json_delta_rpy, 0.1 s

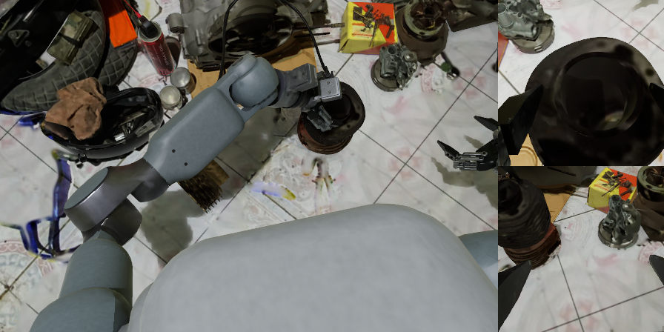R 252 -467 270, 73 28 -62, 36 -93 0, 101. L 375 -250 195, -7 -70 -71, -100 9 1, 90. Camera 107 22 1186, 17 -3 -99, -20 -98 0

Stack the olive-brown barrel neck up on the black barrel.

{"right": {"grip": 1.00}, "left": {"position": {"x": 0.2, "y": 0.0, "z": 0.4}, "rotation": {"roll": 0.1, "pitch": 0.1, "yaw": 0.0}, "grip": 1.00}}
